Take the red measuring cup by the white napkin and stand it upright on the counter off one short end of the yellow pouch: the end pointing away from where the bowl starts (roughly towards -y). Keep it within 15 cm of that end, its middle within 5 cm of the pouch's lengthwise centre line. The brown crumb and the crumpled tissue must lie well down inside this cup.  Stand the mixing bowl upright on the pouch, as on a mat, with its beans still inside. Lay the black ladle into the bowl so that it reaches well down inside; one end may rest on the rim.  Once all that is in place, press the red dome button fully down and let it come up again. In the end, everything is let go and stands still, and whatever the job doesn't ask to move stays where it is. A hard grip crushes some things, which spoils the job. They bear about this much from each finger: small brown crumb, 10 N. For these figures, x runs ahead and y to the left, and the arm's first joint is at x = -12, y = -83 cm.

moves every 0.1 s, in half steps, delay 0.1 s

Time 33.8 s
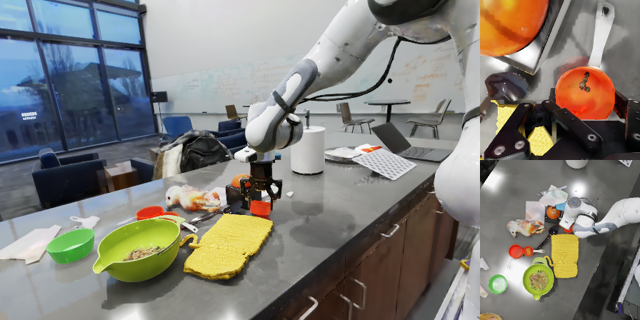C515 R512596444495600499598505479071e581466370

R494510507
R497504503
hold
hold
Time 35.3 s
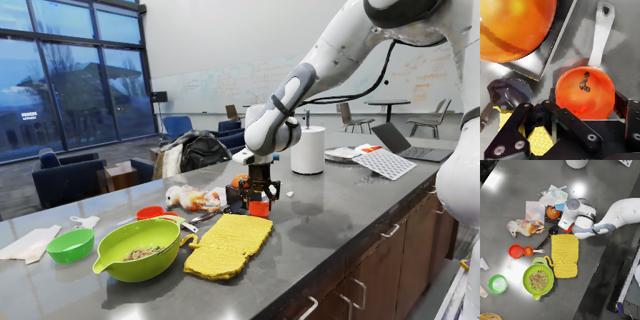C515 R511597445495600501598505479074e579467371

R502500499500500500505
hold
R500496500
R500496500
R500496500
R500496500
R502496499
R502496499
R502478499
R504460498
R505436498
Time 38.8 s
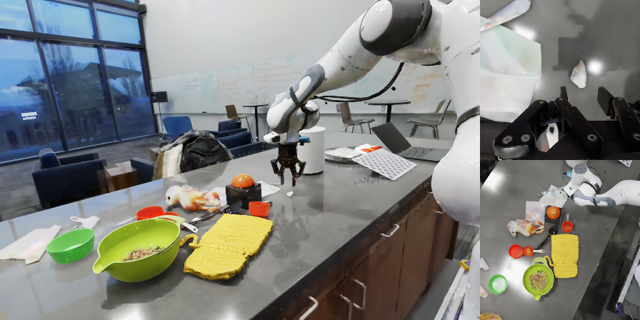C515 R543590482500600500585500448046e587475382

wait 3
R504514505
R510528509500496500500
R511544510
R508552512
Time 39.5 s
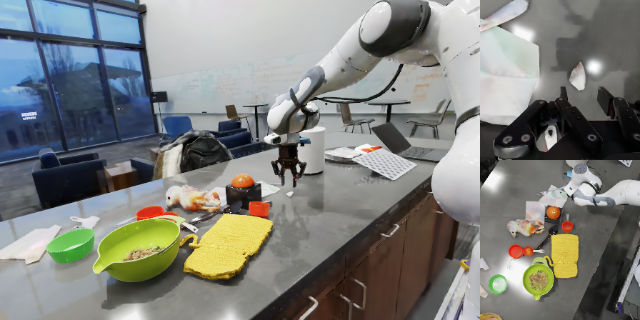C515 R544591482501600499585499448046e587476383

R501548513502494504500
R497540512503494503500
R495528513503494503500
R494522511503496503500
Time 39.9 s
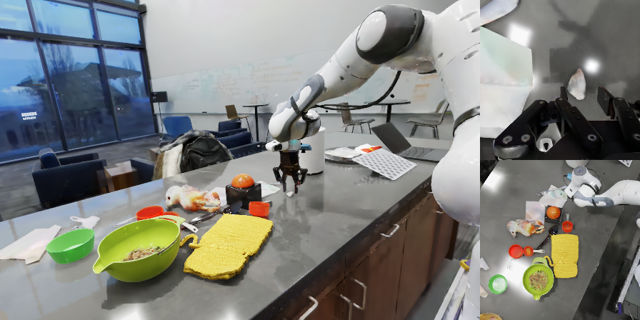C515 R545598483501600498585498448046e587479386

R494512511505496502500
R496508511506496504500
R496504511505496502500
R497504508503496503500
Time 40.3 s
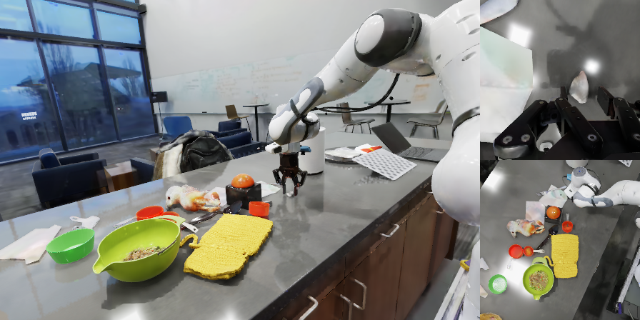C515 R545600483501600498586498448046e587480387

R497504508503496503500
R497504508
R498504505503496503460
R499502503503498501460
R500502500501498502460
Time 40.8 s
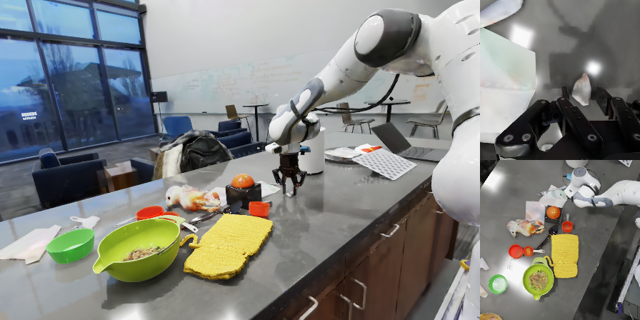C515 R544600484501600499586499449038e587480387

R501500497500498500468
R501500497500500500478
R500500496500500500485
R500500496500500500485
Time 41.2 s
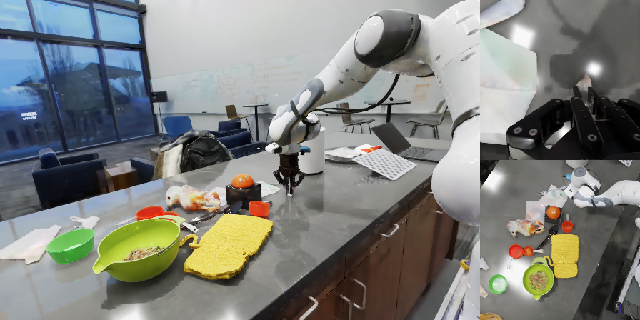C515 R544600484500600500587500450015e587480387

R500500496500500500485
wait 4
R502478499
R502458499
R500422496
R497394488
R490380467496496502490
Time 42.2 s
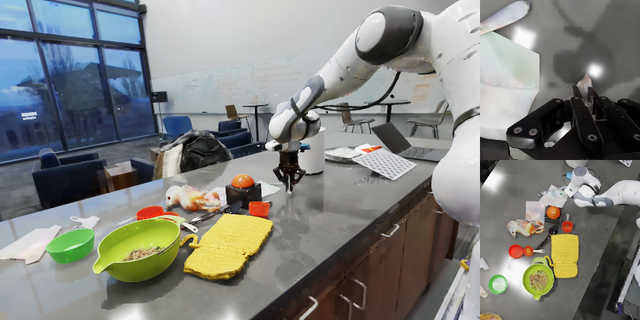C515 R544596485501600502587500450015e587478385

R479380448495492502490
R467406416495486502490
R459434389494482501490
R447464366494478501490
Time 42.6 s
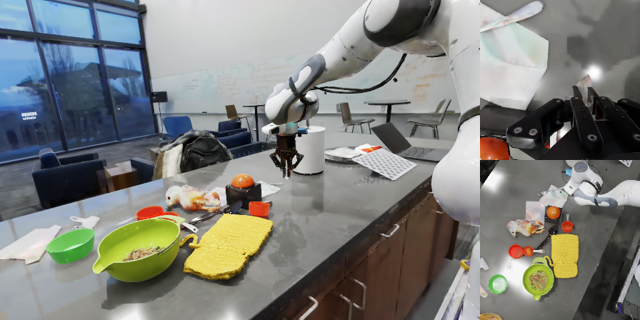C515 R540580481500600503589501454015e586471377

R437482353494476501490
R421490358494474501490
R409492370496472502490
R397496388499474503490
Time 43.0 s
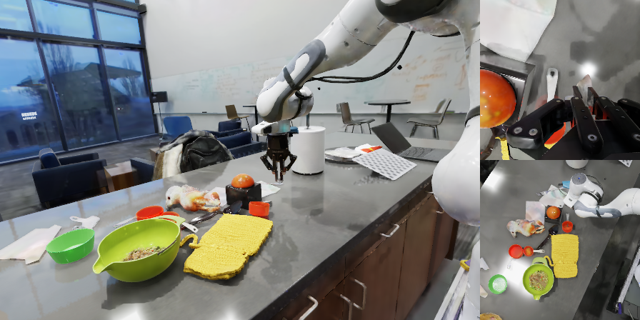C515 R529577462501600500594499466015e584464368

R391500404499474503490
R411516428499480503490
R431528448499486503490
R462540473501494502490
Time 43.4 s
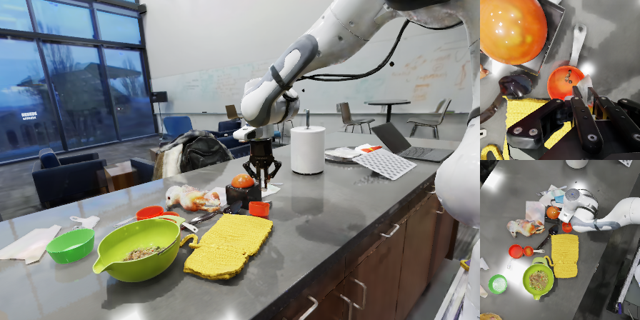C515 R514579447501600500598499480015e581462363

R481548491
R491552504
R494552507
R493552510
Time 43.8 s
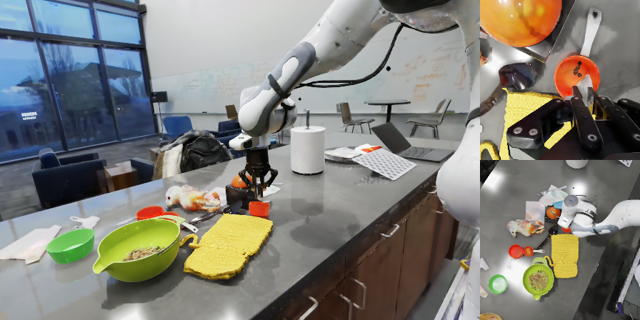C515 R511585444500600500599500483015e580463364

R493550508
R493544508
R492540506
R492526506
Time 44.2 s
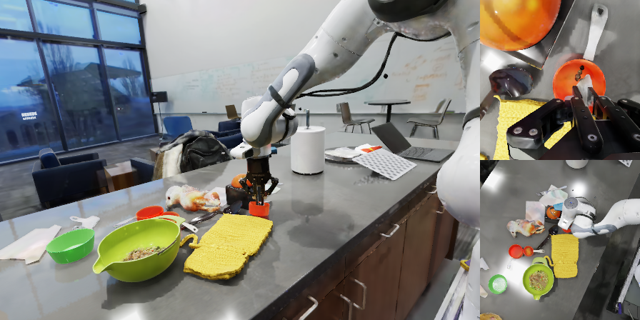C515 R511592444500600500599500483015e579465368

R492514506
R493506508
R493500508
R493500508
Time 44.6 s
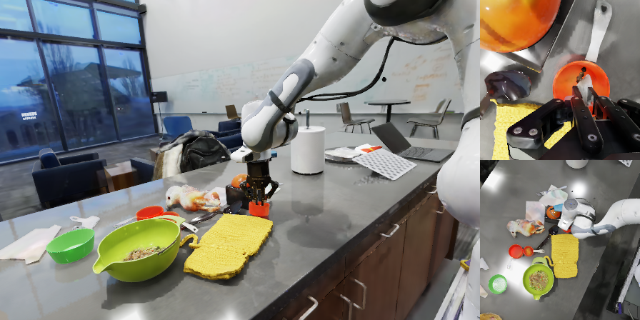C515 R511594444500600500598500482015e579466369

R494500507
R494500507
R496502506
R497502503
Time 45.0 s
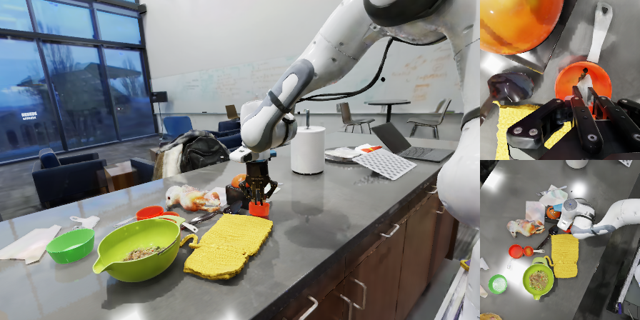C515 R511594445500600501598500481015e579466370

hold
hold
hold
hold
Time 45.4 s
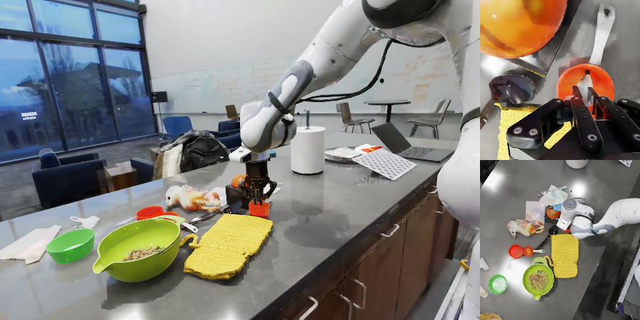C515 R510595445500600500598500481015e578467370

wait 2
R504498498
R504498498
R504498498
R504498498499498498515
R504498498499498498515
R502498499500500500515
R502498499500500500506
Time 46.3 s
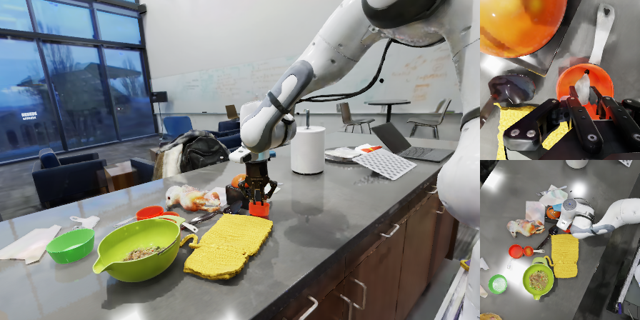C515 R510595445500600500598500481027e578467370

hold
hold
hold
hold
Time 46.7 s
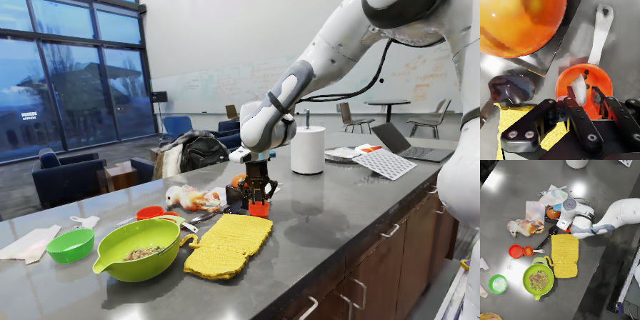C515 R510595445500600500598500481029e578467370

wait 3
R502480499
R501464497
R499440498
R498424495
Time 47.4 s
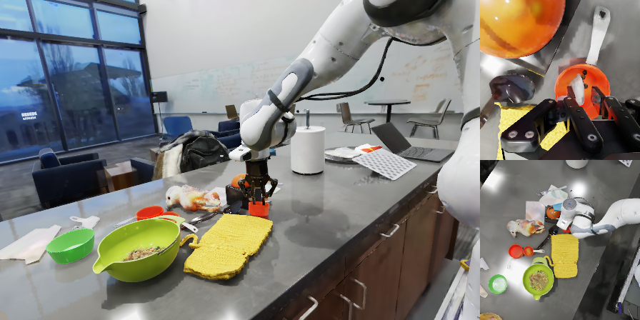C515 R511592446501600501598499481029e579466369

R484404488497502503500
R471392480
R443400466495508502509
R421416456496512502509
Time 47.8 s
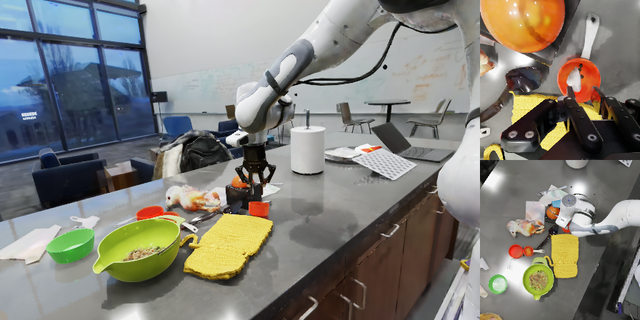C515 R509579445502600501598499479031e579462363

R386448441496520500506
R360476431494526501500
R342496426494530501500
R335508429493532499500
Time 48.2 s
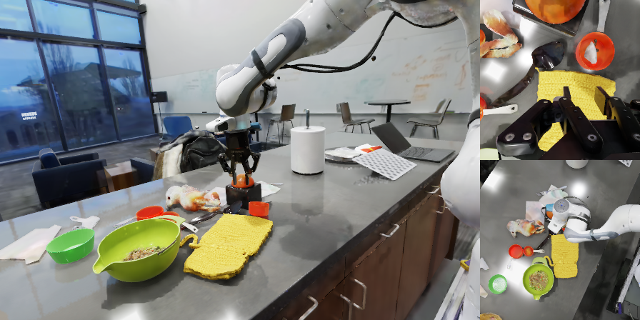C515 R494568436503600501596498471039e575462360

R334514436493534499500
R332518442495534498500
R331518444495534498500
R329518445495536498500
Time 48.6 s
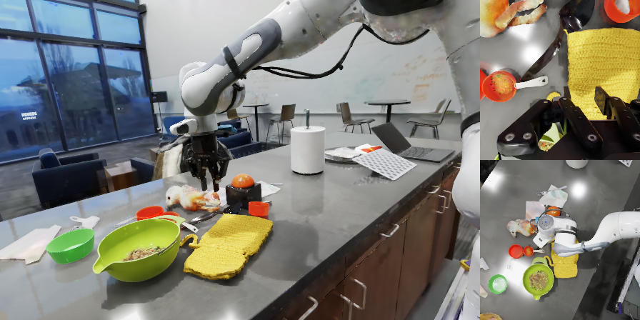C515 R471568423504600499590496457039e566467363

R328518448495536498500
R326518449494536496500
R327520450496536495500
R325524451496534495500
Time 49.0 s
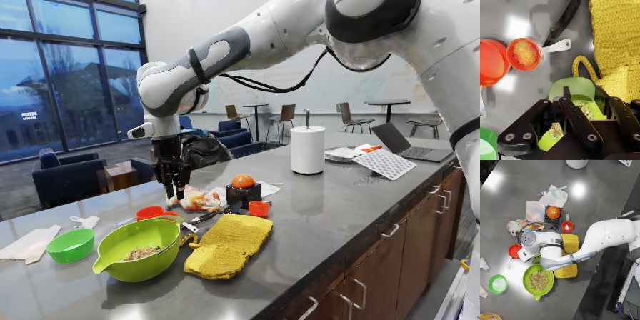C515 R448567412505600497582494443039e552477365

R336530457497532497500
R357536470497528499500
R389532493499524503500
R414524514499520507500
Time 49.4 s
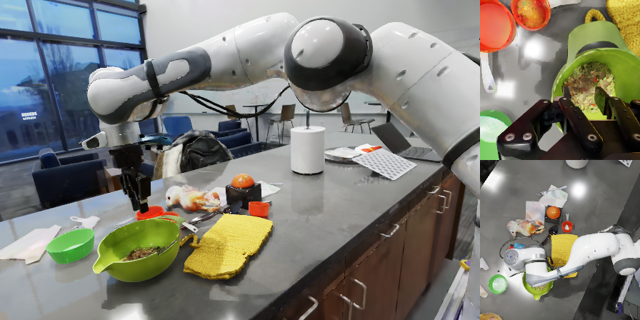C515 R428570400510599494574489433039e535494363

R435516527500516509500
R461518526498512505500
R474524520500508504500
R482528513500506504500e478564490
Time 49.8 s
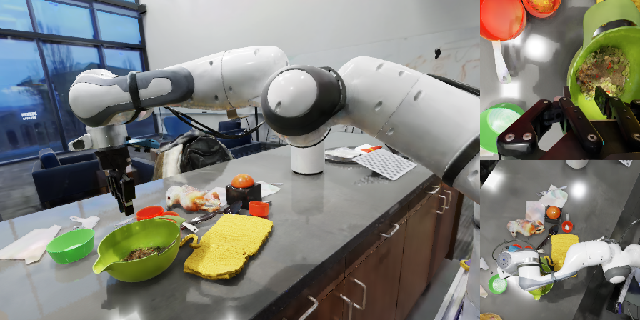C515 R420570400508600494570490429039e526509360

R485524511e487544495
R491520510
R493518510
R494516507
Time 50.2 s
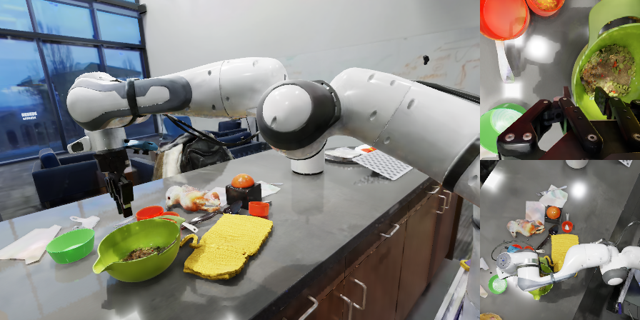C515 R419572401507600495569491428039e524514359

R497508508
R496502506e498508501
R496496502e499504498
R497496497
